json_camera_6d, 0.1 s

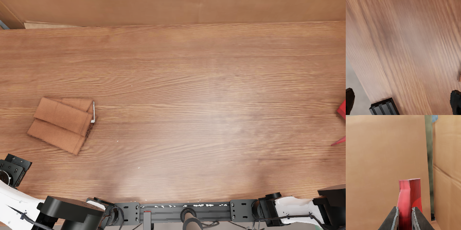R 586 -101 351, 10 -96 27, 99 13 8, 10. L -451 195 714, -15 27 95, 34 -89 31, 90. Camera 906, 0 -33 -94
{"right": {"position": [0.586, -0.101, 0.351], "rotation": [0.112, -0.260, -0.959, 0.989, 0.125, 0.081], "gripper": 0.010}, "left": {"position": [-0.451, 0.195, 0.714], "rotation": [-0.927, -0.371, -0.045, 0.341, -0.889, 0.305], "gripper": 0.090}}

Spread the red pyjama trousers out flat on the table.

{"right": {"position": [0.579, -0.103, 0.346], "rotation": [0.102, -0.261, -0.960, 0.991, 0.111, 0.075], "gripper": 0.000}, "left": {"position": [-0.451, 0.195, 0.714], "rotation": [-0.927, -0.372, -0.045, 0.342, -0.889, 0.305], "gripper": 0.090}}
